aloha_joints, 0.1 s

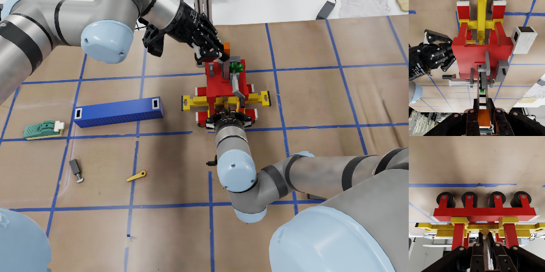R joints 115 -55 123 -209 -109 -165, 571 -61 97, 80 1 -60, -1 100 0, 11. L joints -100 -117 -79 -67 49 -103, 632 -51 286, -2 -67 -74, 100 0 -3, 21. Camera 178 -25 797, 41 4 -91, -2 -100 -6
[-1.748, -2.033, -1.377, -1.169, 0.848, -1.803, 0.23, 2.002, -0.964, 2.150, -3.652, -1.900, -2.886, 0.13]

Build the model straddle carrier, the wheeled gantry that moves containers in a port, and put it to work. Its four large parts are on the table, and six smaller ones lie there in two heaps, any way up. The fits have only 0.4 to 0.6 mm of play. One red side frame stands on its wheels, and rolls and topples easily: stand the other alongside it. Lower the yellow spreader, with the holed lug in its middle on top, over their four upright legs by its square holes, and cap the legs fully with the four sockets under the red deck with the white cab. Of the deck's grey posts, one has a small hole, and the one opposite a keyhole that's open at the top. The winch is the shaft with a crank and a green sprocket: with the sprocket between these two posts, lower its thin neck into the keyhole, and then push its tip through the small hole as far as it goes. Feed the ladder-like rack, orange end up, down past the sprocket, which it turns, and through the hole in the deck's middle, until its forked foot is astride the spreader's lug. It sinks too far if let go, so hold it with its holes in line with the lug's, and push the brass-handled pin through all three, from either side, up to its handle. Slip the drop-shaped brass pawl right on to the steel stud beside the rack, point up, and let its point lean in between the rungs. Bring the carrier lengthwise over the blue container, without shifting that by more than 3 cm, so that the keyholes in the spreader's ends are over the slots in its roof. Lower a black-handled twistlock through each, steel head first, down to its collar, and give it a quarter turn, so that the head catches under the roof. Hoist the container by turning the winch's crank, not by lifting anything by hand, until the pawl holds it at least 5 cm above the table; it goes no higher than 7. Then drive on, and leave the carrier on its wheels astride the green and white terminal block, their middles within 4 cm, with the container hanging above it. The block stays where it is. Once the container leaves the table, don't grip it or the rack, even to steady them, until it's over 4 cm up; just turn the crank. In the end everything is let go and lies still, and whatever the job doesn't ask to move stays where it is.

[-1.748, -2.033, -1.377, -1.169, 0.848, -1.803, 0.00, 1.995, -0.958, 2.134, -3.643, -1.895, -2.890, 0.00]
